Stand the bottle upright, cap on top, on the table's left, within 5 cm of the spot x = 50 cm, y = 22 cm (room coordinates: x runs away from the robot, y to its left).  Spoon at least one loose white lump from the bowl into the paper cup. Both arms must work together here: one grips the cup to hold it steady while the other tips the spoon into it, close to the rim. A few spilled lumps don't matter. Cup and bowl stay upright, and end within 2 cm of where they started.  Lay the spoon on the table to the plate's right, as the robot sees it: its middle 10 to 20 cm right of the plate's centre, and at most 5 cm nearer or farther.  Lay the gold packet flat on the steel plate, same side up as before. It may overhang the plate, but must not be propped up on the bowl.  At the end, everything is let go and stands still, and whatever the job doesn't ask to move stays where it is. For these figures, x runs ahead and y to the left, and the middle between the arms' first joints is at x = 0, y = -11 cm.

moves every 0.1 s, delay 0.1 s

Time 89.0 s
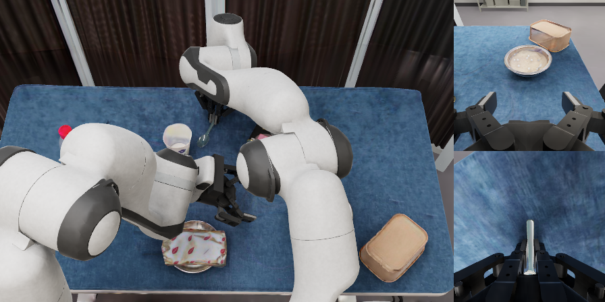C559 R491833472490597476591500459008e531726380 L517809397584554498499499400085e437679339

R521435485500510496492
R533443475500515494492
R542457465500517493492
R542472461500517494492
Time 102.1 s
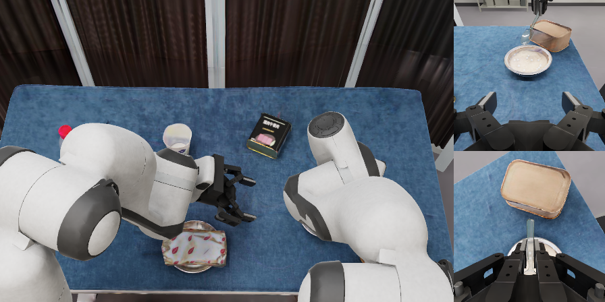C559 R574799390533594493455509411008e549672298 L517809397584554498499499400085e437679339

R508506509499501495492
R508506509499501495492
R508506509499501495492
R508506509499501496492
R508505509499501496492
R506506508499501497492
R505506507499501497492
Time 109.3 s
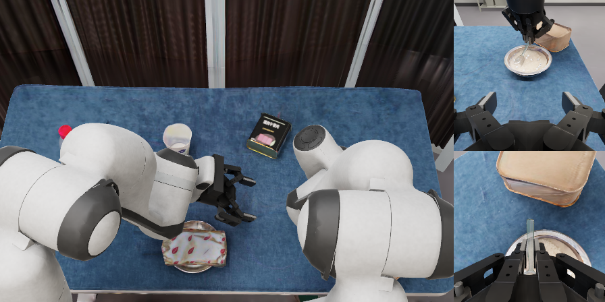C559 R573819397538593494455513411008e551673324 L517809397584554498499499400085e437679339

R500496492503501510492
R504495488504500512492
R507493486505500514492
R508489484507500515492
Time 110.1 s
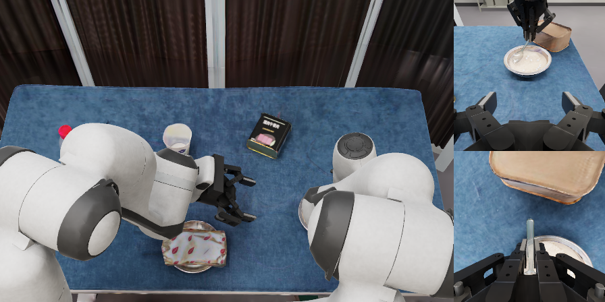C559 R579819395514599505451511414008e554673318 L517809397584554498499499400085e437679339

R503478482510499516492
R499477484510498516492
R497476485511498517492
R491481487509498513492
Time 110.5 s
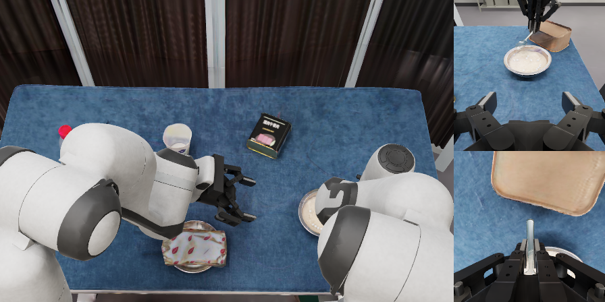C559 R585815393503599511449511415008e556672311 L517809397584554498499499400085e437679339

R485487489506498510492
R479492491503498508492
R477495493502497507492
R479496493502497506492
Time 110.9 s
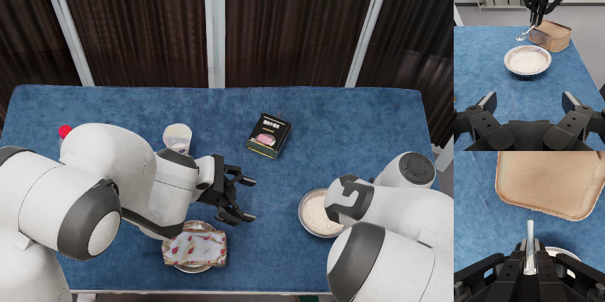C559 R587812392498599516448513416008e558672305 L517809397584554498499499400085e437679339

R481496493502498506492
R483496493502498506492
R483495493502498506492
R483495493502498505492
R483495493502498505492
R483495493502498505492
R483495493502498505492
R483495493502498505492
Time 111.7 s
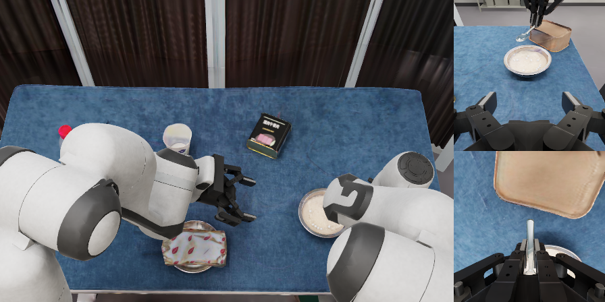C559 R586812391498599516448513415008e558672304 L517809397584554498499499400085e437679339

R485495494502498505492
R489494497502498504492
R494494499502499503492
R498495501
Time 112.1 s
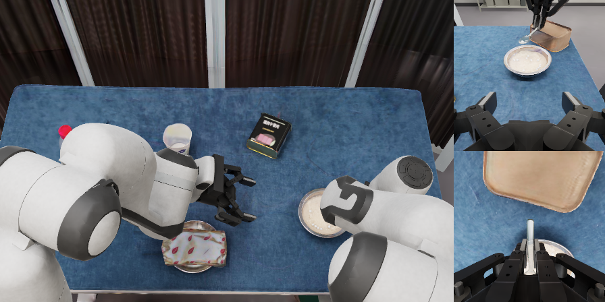C559 R582812390494598517449512415008e558672301 L517809397584554498499499400085e437679339

R499497502
R500497502
R500498502
R500498502
R500498502
R500498502
R500498502
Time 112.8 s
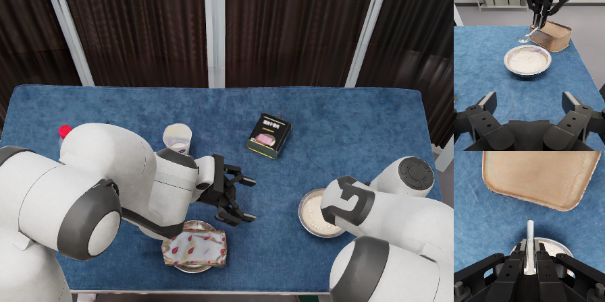C559 R582811389493598517449512415008e559672300 L517809397584554498499499400085e437679339

R500498502
R500498502
R501498501
hold
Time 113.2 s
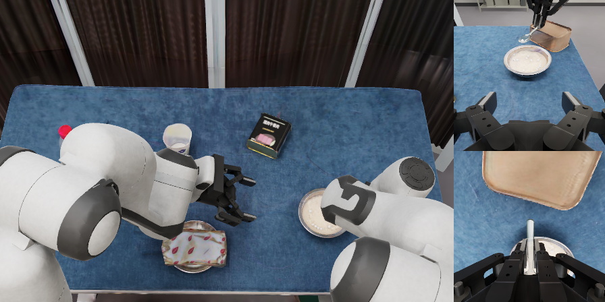C559 R581811390493598518449512415008e559672300 L517809397584554498499499400085e437679339

hold
hold
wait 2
R496493504 L487498508501495499500
R491486508500499499492 L475495516501491498500
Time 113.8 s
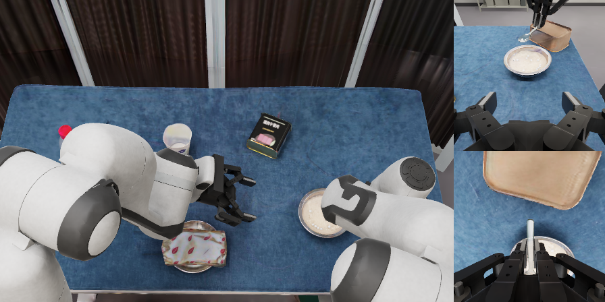C559 R581811390493598518449512415008e559672299 L517809397584554498499499400085e437679339

R487480512 L465492522502488497500
R481479517501496499492 L458490525502486496500
R479480520500494498492 L455487523503486495500
R478484521500492498492 L456484521504486494500
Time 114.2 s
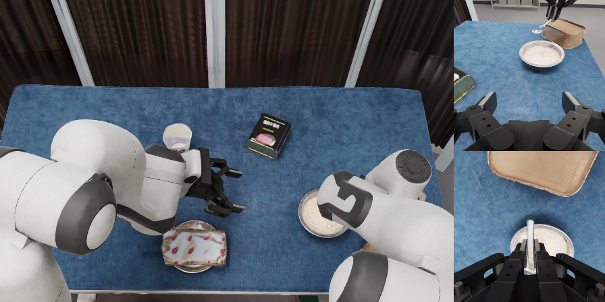C559 R577806393491598519453512413008e558672296 L508810405584554507509497400085e434679340

R476488522499491498492 L457484520505486494500
R475492523499489498492 L457485519506486495500
R475494523499489498492 L458487519506486495500
R475496524499488498492 L458490519506486495500
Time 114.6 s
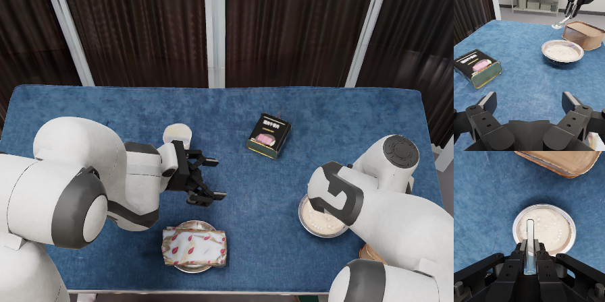C559 R569802398489598519463513408008e558672295 L495809413584551519523497403085e431679340

R476497525499487498492 L458492520506486495500
R477499525498487498492 L458494520506486495500
R478501526498487498492 L459498520506486495500
R478503527497487497492 L459502521506486495500
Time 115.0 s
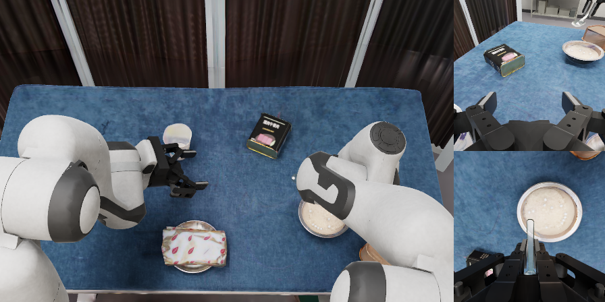C559 R561798403486597519475515404008e559672297 L483809420582548531536498407085e427679340

R479505528497487496492 L461506521506487495500
R479507529497487496492 L461511522505487495500
R478508529497487496492 L461514524505487495500
R478508529497487496492 L463516526505487496500
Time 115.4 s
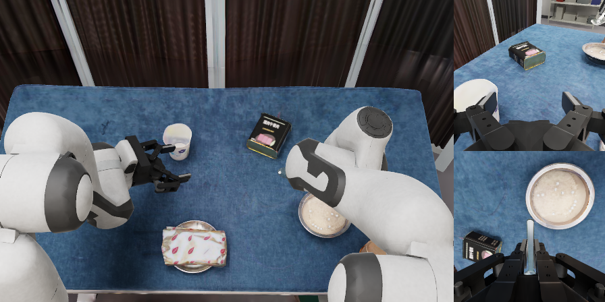C559 R553796409484597517489515402008e559672301 L471810426579544542548497412085e424680343

R478508529497487496492 L463517529506487496500
R477508530498487496492 L462518531506487496500
R478509529498487497492 L463518530506487497500
R474509532498485497492 L473512523506490498500
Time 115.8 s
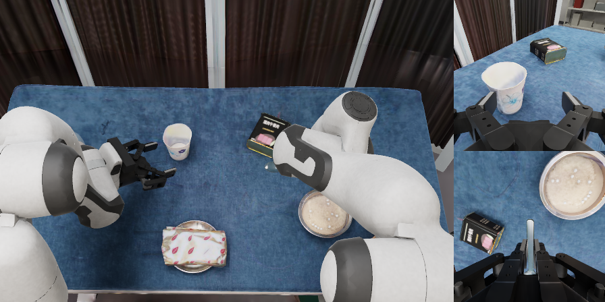C559 R545795415482597515503515401008e556672307 L460816432575541552558496419085e420684349

R470510535498483496492 L485506516505494499500
R466510538498482496492 L494500511505497500500
R463512540498481496492 L498496509505498500500
R463514541498481496492 L499495507505498500500
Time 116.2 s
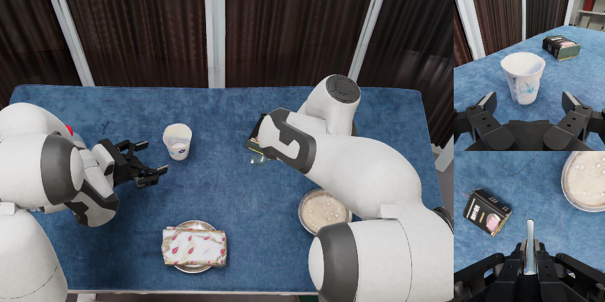C559 R534793423480597511523516404008e552672316 L455819435573540556562496422085e418687353

R463515542498481495492 L499495506505498500500
R464516542498481495492 L498496506505498500500
R463517542498481496492 L498496506505498500500
R463518541498481497492 L498496506505498500500
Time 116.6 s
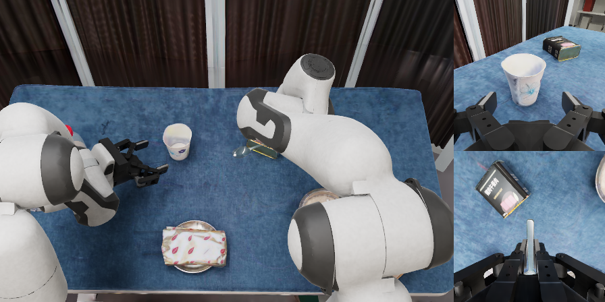C559 R524793431479598508540516410008e547674324 L455819436573539556562496422085e418687353

R464520541498481497492 L498496505505498500500
R464521541498481497492 L498497505505498501500
R464522540499481496492 L498498504504498501500
R463522540499482497492 L498498503503498501500
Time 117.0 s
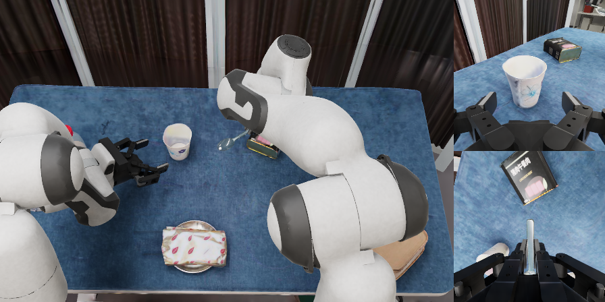C559 R513793440479598504558516420008e540677334 L455818436573538557562497422085e418687353

R463523540499482497492 L498499503503498501500
R463524539498482497492 L498499502503499501500
R464525540498482497492 L499499502
R464527540498482498492 L499499502
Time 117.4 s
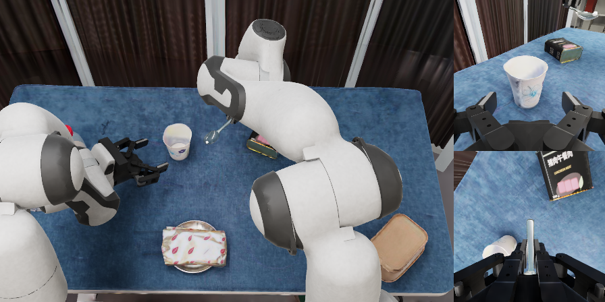C559 R502794449480598500573515433008e534682343 L455818436573538557563497422085e418687353

R465528540499483498492 L499499502
R466529540499483498492 L499499502
R467529540499483498492 L499499502
R470528538498484498492 L499499502
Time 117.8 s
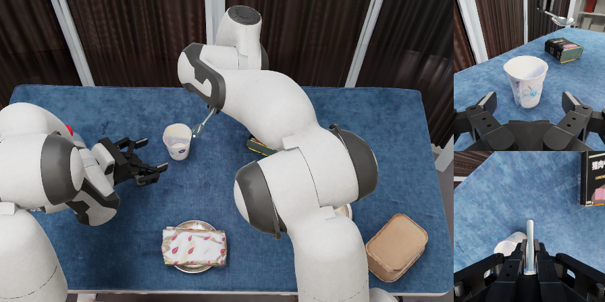C559 R489796458480598496585515450008e528690352 L455818437572538558563498422085e418687353

R475528536498486497492
R480527533499488497492
R490525526499492496492
R494525523499493496492
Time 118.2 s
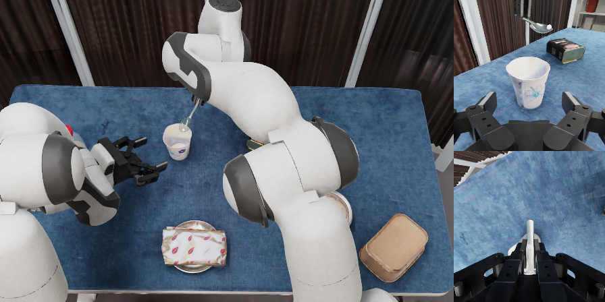C559 R481798464480598493591516461008e525696359 L455818437572537559563500423085e418687353

R497523520499494496492
R497523519499494496492
R498523518500495496492
R498523517500496496492
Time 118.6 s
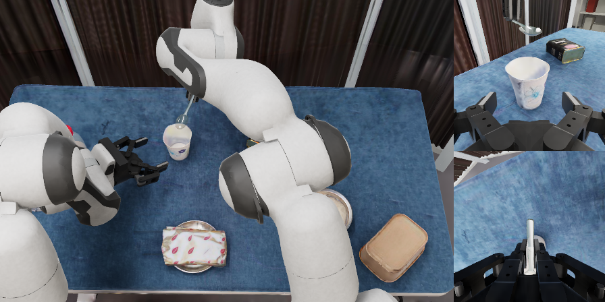C559 R477799467480598492593516467008e523701362 L455818437572537559563500423085e418687354

R499523517499496496492
R500523516499496496492
R500523516499497496492
R503523515500498496492
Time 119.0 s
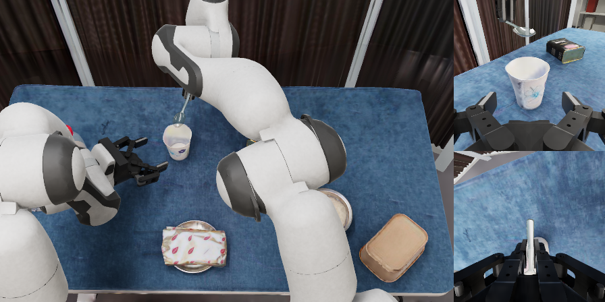C559 R474799469481598491595516472008e522704365 L455818437572537559563500423085e418687354

R505523512500499496492
R507523510499499496492
R507522509499500496492
R507521509499500496492
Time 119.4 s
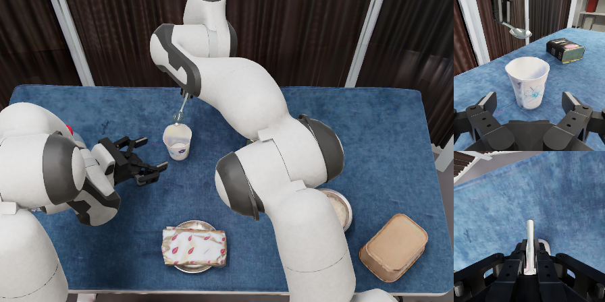C559 R474799470481598491595516473008e522705365 L455818437572537559563500423085e418687354

R507521509500500497492
R508521509500500497492
R508522509499500496492
R507522509499501496492
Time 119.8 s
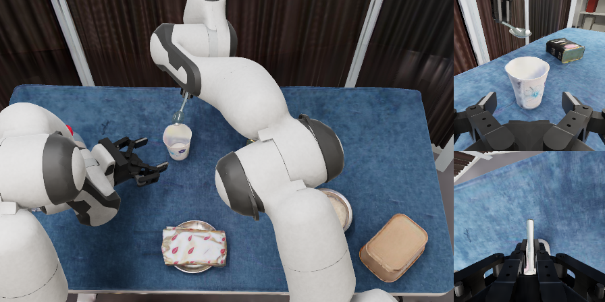C559 R474799470481598491595516473008e522705366 L455818437572537559563500423085e418687354

R507521509499501496492
R507521509500501496492
R507522509500501496492
R507522508500501496492
R500500500500500500492
hold
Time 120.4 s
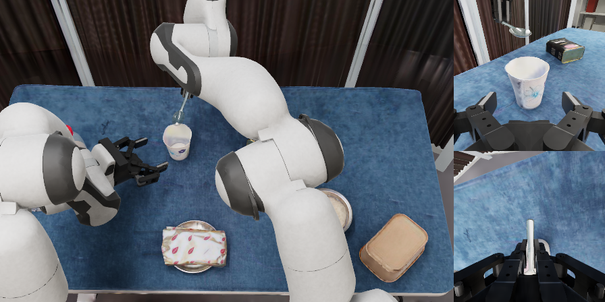C559 R474799470481598491595516473008e522705366 L455818437572537559563500423085e418687354

hold
R505506500
R507512500
R508515500e498505503
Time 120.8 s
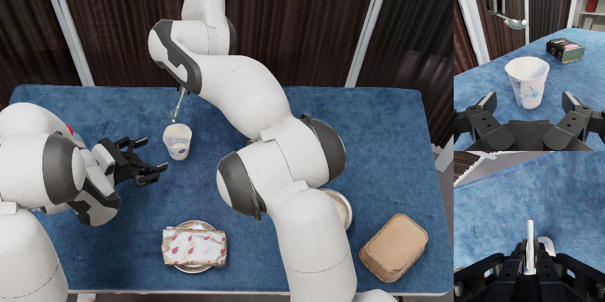C559 R472796470479597492595518474008e522704365 L455818437572537559563500423085e418687354

R508515500e497505503
R507514500
R505514500
R504514500
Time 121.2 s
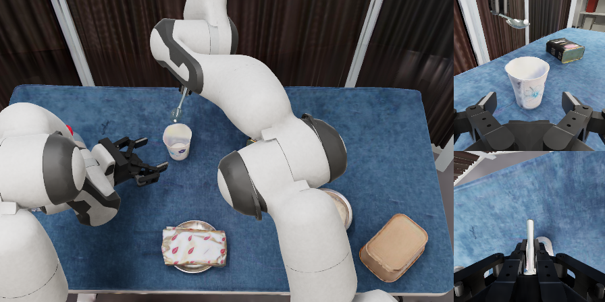C559 R473796470479597491595518474008e523704365 L455818437572537559563500423085e418687354

R504514500
R504514500
R503514500
R502511501
R500508502
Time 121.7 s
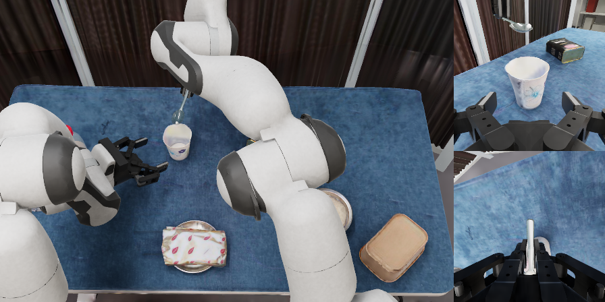C559 R474798469481598490595516474008e522704365 L455818437572537559563500423085e418687354

R499504503
R499502503
R499502504
R499502504
R500505505 L511506509
R501507507 L521511518
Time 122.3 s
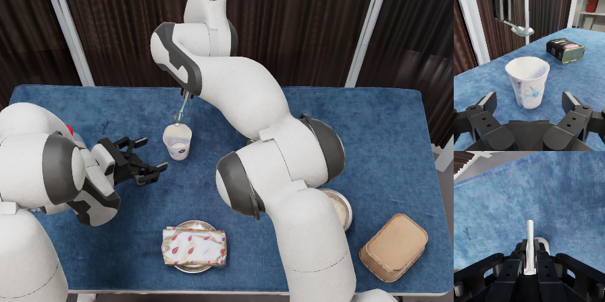C559 R474799469481598490595516474008e522705366 L455818437572537559564499423085e419687354

R501508507501501499492 L522512519
R500509508 L527518523
R500509509 L525522524
R499508510 L523523524
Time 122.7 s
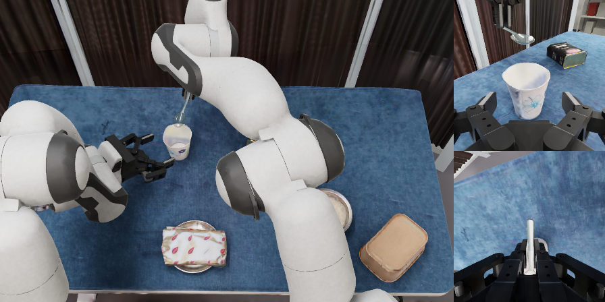C559 R475800469482598489595515473008e522705366 L460818441572535560564499423085e420688356

R499507511502501499492 L521522522
R499507512 L518520520
R498507513503501498492 L516518517
R498508514503501498492 L513516515
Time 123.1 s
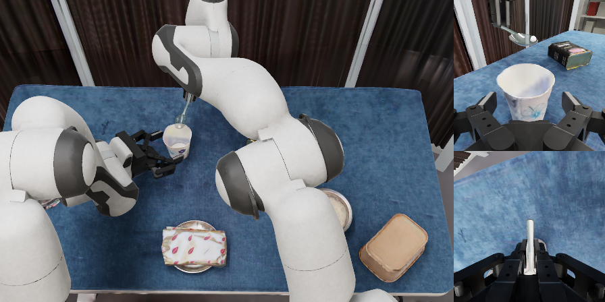C559 R475802469482598489595514473008e522706366 L465822445572535559564499423085e421692360

R498507514503501498492 L511514513
R498508514503501498492 L511513512
R499508515503501498492 L511513512
R499508516503501498492 L512513512
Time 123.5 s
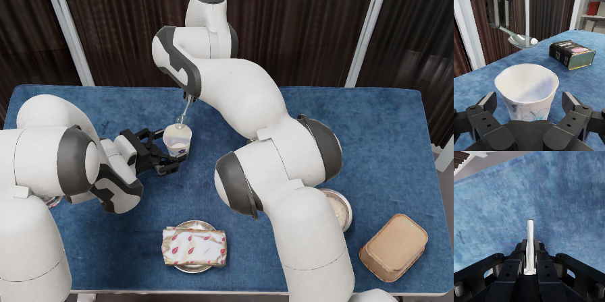C559 R476803470483598489595514473008e521707367 L467823447572535559564499423085e422693362

R499507515503501498492 L512513511
R499506514503501498492 L510513509
R498504513502501498492 L508512508
R498503512502501498492 L506511507
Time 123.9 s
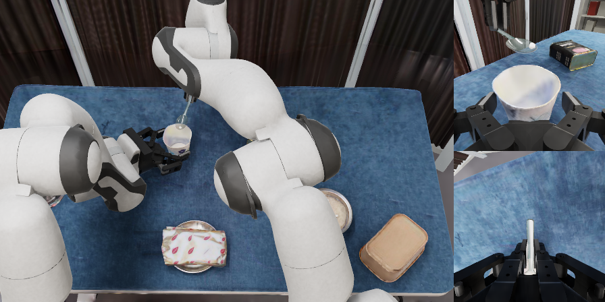C559 R476804471483598489595513473008e521708367 L469824448572535559564499423085e422694363

R498502512502501498492 L506510507
R499502511 L506509507
R499503510 L506509506
R499503510 L506509506
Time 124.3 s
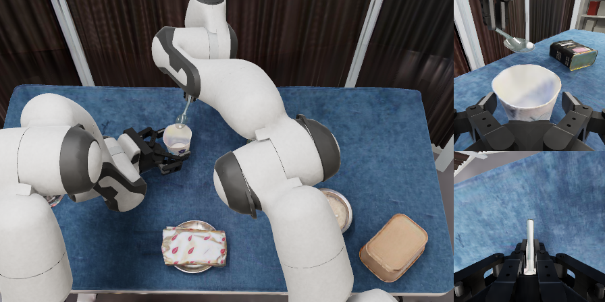C559 R475804471483598490595514473008e521708368 L469824448572535559564499423085e422695363

R499503510 L506510506
R499502510 L506510506
R499502510 L506510506
R499502509 L506510506
R500502508 L506510506
R500502506 L506508506
R501502504 L504506504
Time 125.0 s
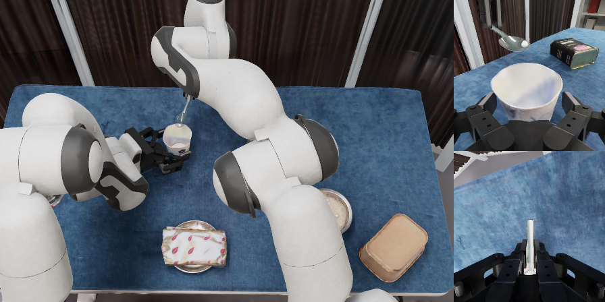C559 R475805473484598491595513473008e521709368 L469825449572537559564499423085e423695364

R501501503 L502503503
R501501502
R501500502
R501500502
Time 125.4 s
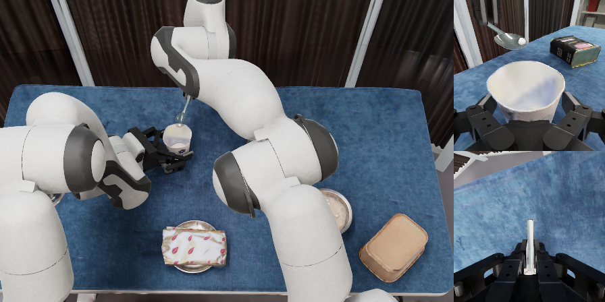C559 R475805473484598491595513473008e520710369 L470826450572537559563499423085e423696365

R501500502
R501500502
R501500502
R501500502
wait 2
